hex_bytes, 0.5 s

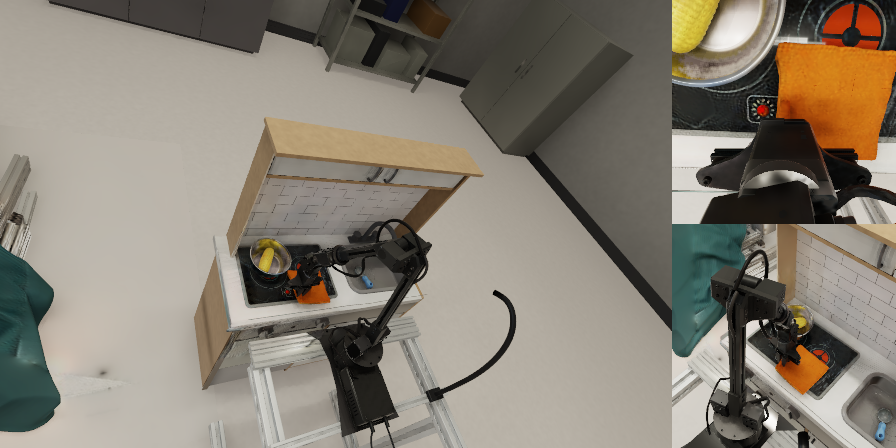R 265 830 532, 1 100 -1, 92 -1 39, 9. Camera 916, 31 68 67, 91 -41 0

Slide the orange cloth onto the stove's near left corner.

70551B8167FB7B9764FFF
